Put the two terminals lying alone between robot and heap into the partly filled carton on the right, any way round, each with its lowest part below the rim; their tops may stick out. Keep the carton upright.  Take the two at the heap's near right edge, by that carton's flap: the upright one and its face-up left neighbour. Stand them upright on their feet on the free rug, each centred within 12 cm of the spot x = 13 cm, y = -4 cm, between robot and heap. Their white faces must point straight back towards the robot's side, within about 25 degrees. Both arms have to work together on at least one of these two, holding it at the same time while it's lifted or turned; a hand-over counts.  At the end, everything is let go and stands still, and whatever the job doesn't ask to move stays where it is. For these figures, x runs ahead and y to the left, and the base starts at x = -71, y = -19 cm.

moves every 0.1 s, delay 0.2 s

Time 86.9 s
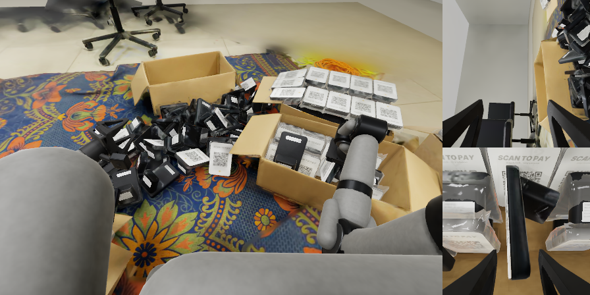C546 R599639371523587544589499455041e555600281 L432611376559496581502600503061e437594271

R488489500513491496500
R491490498512490496500
R488494499509489497500 L504516500500499500500
R489498500507490498500 L507530499
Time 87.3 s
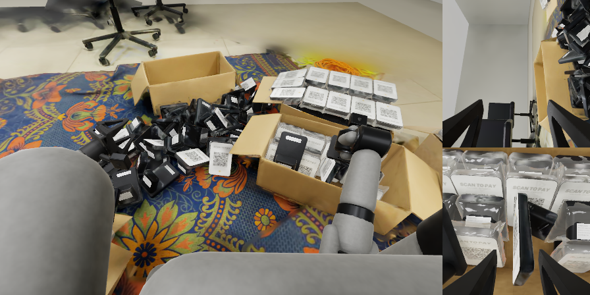C546 R596632372523576561593501463041e555606272 L432611376559496581502600503061e437595271

R488501501507490498500 L510541498500498500500
R490506500504493499500 L509533498
R488506500505490499500 L510531496499500500500
R483500502508485498500 L510530495499501501500
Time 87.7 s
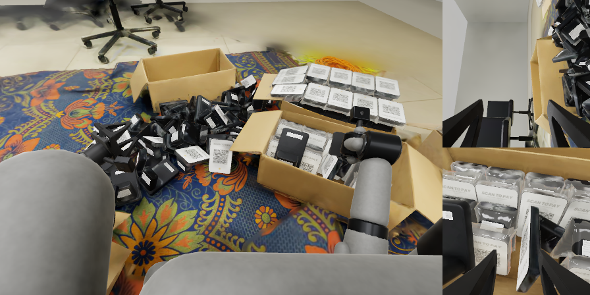C546 R597626369518568571597501475041e565611261 L438619372557497582502600502061e442598266

R482499502510483497500 L509513487498507501500
R481505500509483497500 L507497478496513500500
R483503499508485498500 L500476478496514500500
R485500499507487498500 L492465482498512501500
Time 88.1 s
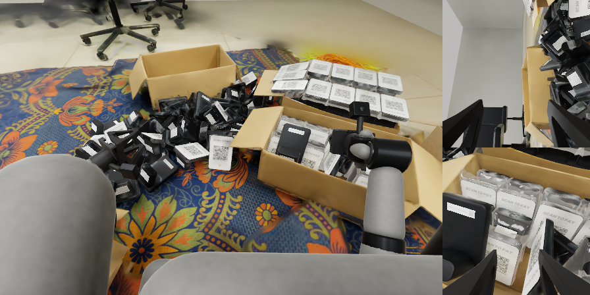C546 R590616372506558581600500493041e567608257 L440617370564500577502600498061e439595267

R488499500506489498500 L496468485499511501500e472483494
R487500499507487498500 L498474485496511501500e464476488
R485498499509485498500 L500479482492512502500
R486500498509485497500 L501492489488506503500
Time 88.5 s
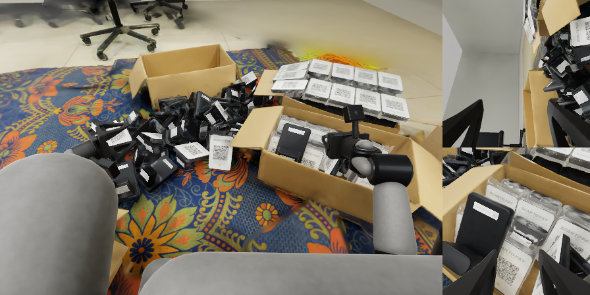C546 R583614373490546588599496514041e572608249 L440602362578503562502600493061e429588265

R485501499509484498500 L505505498485500504500
R486502499508484498500 L509519503482497503500
R486502499508485497500 L511524504481495503500e481478489
R485500499509485497500 L510522507481494504500e484479492
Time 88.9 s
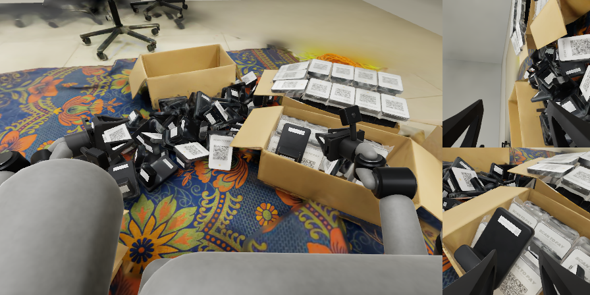C546 R577611373471533590593488534041e576607244 L442601361580517557498596474061e418578260

R485501499509484498500 L510520507481495504500
R486501499508484498500e515496501 L510520507482495503500
R487500499509485497500e515495504 L512520507482495503500
R485497501510485497500 L511517509483494503500
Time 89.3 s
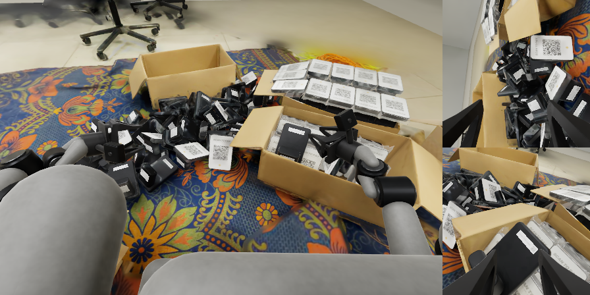C546 R571610373455524586584480550041e580606243 L446609363575535557496587451061e413571258

R483498501509484498500 L511515510483494503500
R488500500504490499500 L511516509483494502500
R496501500501497500500 L512516509483495502500
R498503500 L513516510483495502500
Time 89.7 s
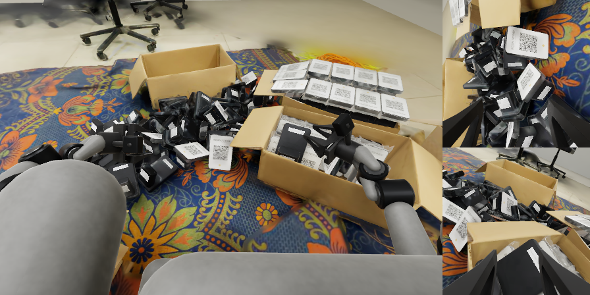C546 R566609373439515578572469562041e584604245 L450619367567555550498569427061e413568260

R497502500 L515515511483494502500
R497502500 L515515511483494502500
R497502500 L516514510483495501500
R497502500 L516514511483495501500
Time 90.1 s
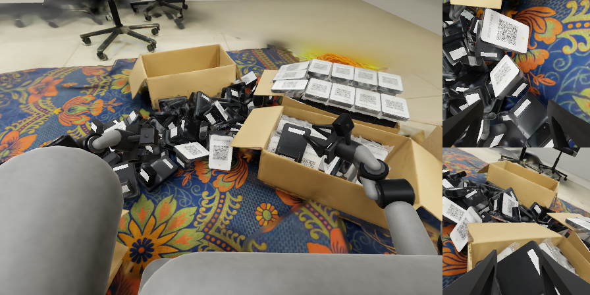C546 R566609373439515578571468563041e584604245 L455627370560570539502547412061e415569266

R499502500 L513517511483494502500
L514517511483494503500
L514516511483494503500
L514514511485495502500
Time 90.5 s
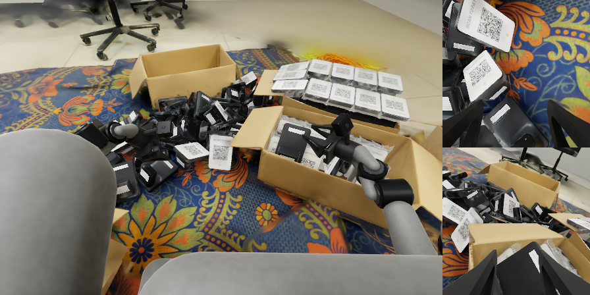C546 R566609373438514577571469563041e584604246 L460633373556579526508526404061e420570273

L512511510488496502500
L510510507490497502500
L507506504494498501500
L506505504495498501500
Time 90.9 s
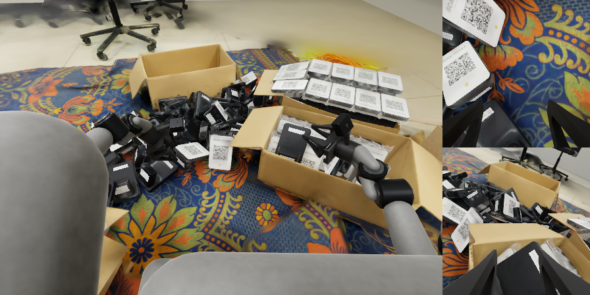C546 R566609373438514577571469563041e584604246 L464639376552585511514504401061e428572283

L504508503494498502500
L505508503494498501500
L506507503494499501500
L505506503494498501500
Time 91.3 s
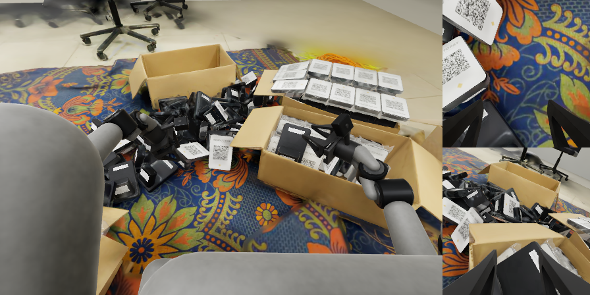C546 R566609373438514577571469563041e584604246 L466641377551586506517497402061e432572287

L506506503495498501500
L505504502497499501500
L503503501
L501502500
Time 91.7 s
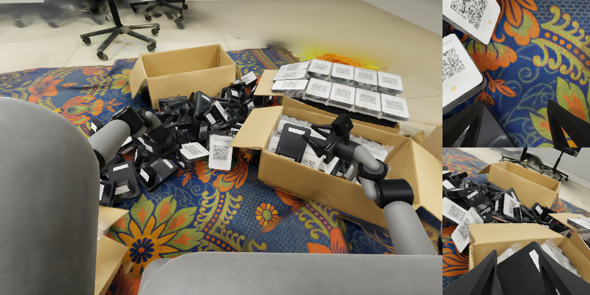C546 R566609373438514577571469563041e584604246 L468643378550587501519491402061e436571290

L500502500
L500502499
L500502499
hold
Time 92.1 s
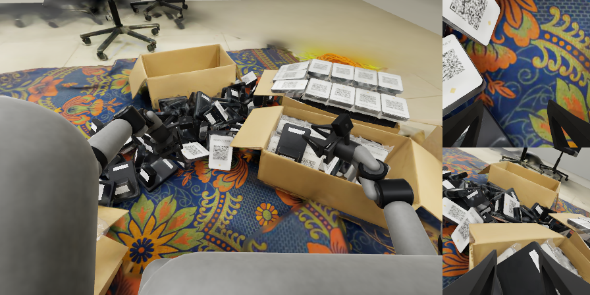C546 R566609373438514577571469563041e584604246 L468643378550587501519490402061e437571291

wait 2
B505498499
B509496498
B514494497
B516493497
B517492496
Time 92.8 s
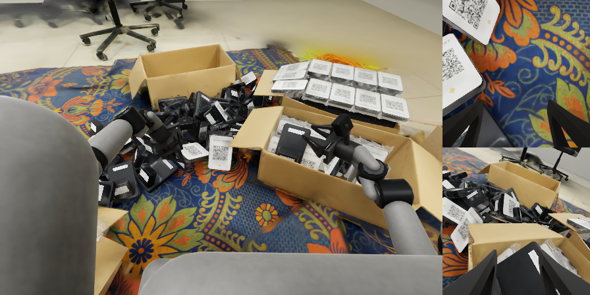C546 R566609373438514577571469563041e585604246 L468643379549587501520490402061e437571292

B517492496
B517492497
B517492497
B517492497
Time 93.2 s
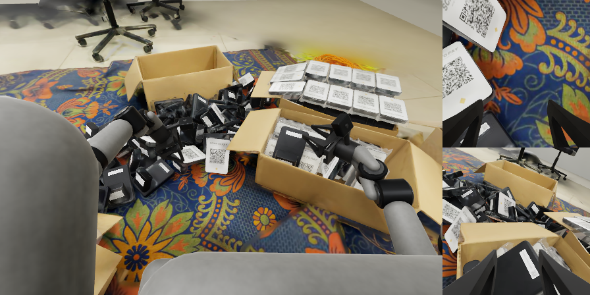C546 R568612371438514577571469563041e587606244 L470646376549587501520490403061e439574289

B517492496
B517492496
B517492497
B517492497
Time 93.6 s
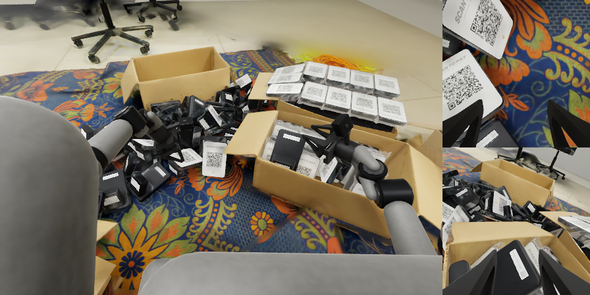C546 R567609374440514578572469562041e583604246 L469644381549587500518490402061e436572295

B517492497
B517492496
B518492496
B518492497
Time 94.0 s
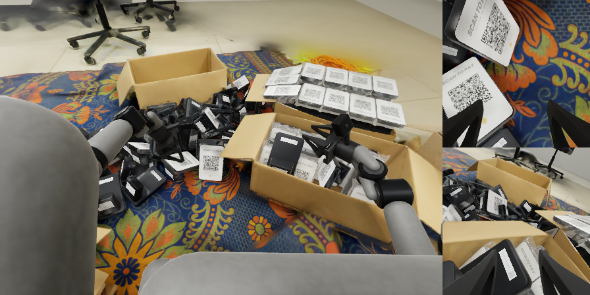C547 R569609373438514577571469563041e588604245 L472644378549587501520490402061e440571291

B518492497
B517492497
B517492497
B517492496
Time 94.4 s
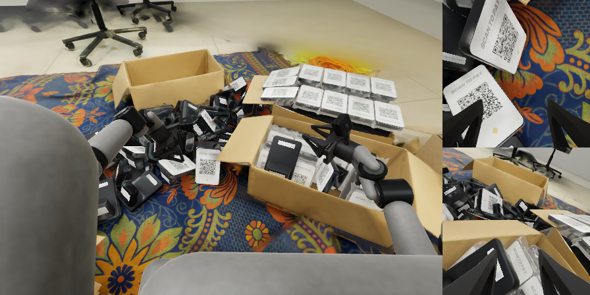C546 R571608373438514577571469563041e590603245 L473643378549587501520490402061e442571291

B517492496
B517492496
B517492497
B517492497
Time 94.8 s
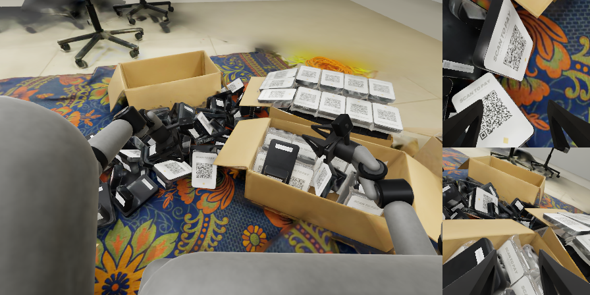C547 R567610373437514576570469564041e588605246 L469644376549587502521490403061e440572288

B517492497
B517492497
B517492496
B513494497
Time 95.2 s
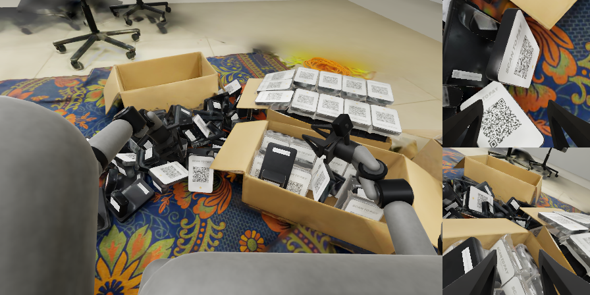C546 R566610371437514577571469564041e586605244 L468645375549587501520490403061e438572288

B508496499
hold
hold
hold
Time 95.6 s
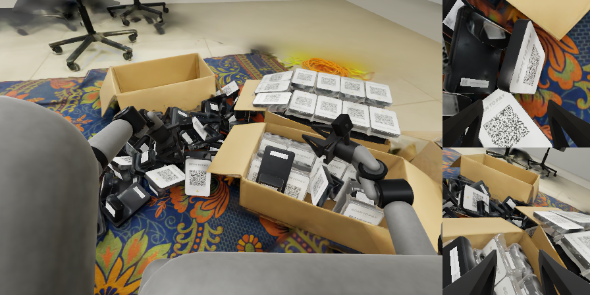C547 R566609372437514577571469564041e586604244 L469644376549587501520490403061e439572289

hold
L509511504501504504500
L516520507502506506500
L522517506502506504500
L518515503502503501500
L510514503
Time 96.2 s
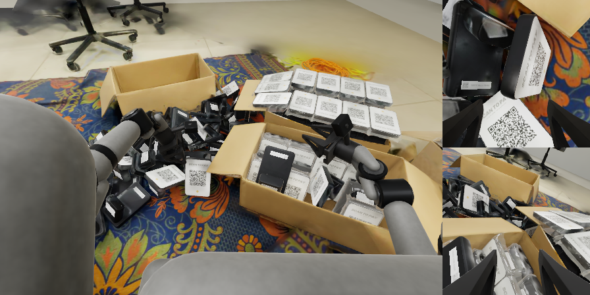C547 R566609372437514577571469564041e586604244 L471649377544590500516492402061e442572291

L507514501
L507511502
L507508503
L504507502
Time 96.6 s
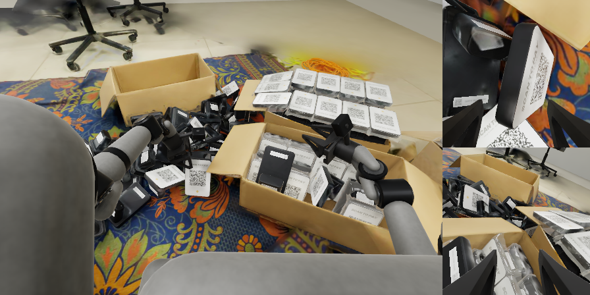C547 R566609372437514577571469564041e586604244 L475654377542591500514493401061e447574293

L504506502
L504507502
L504507502
L504505502
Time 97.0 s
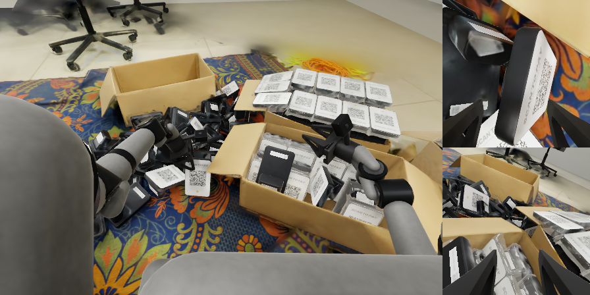C547 R566609372437514577571469564041e586604244 L477658377542591500514493401061e450574294

L502502502
L501500502
hold
hold
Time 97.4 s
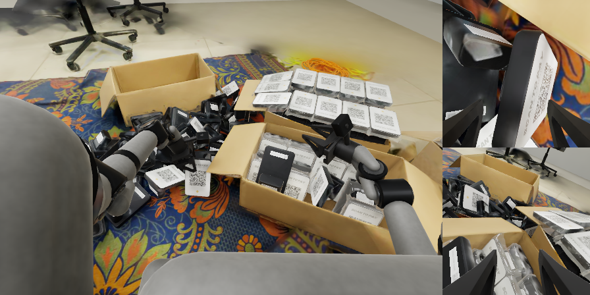C547 R566609372437514577571469564041e586604244 L478659377543590500514493401061e452575295

hold
hold
hold
hold
L500499494497502499491
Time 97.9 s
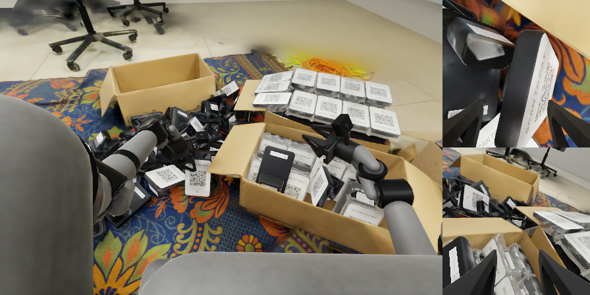C547 R566609372437514577571469564041e586604244 L478659378543590501515494401061e451575295

L499497489494503499491
L497496484491504498482
L494495481490505497482
L495493482491505496482
L493495483491504495482
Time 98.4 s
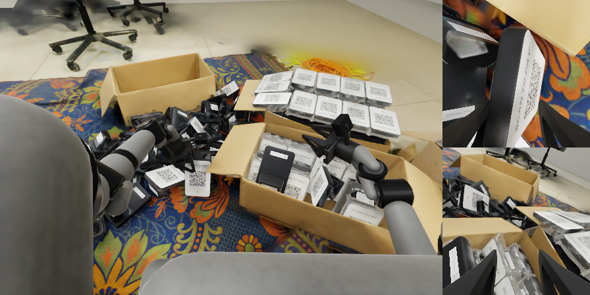C547 R566609372437514577571469564041e586604244 L478658373545589491510485402040e451574295

L488493485494502493482
L486488488497500491485
L485488479496499495487e470493485
L487487472494498500487e464488481
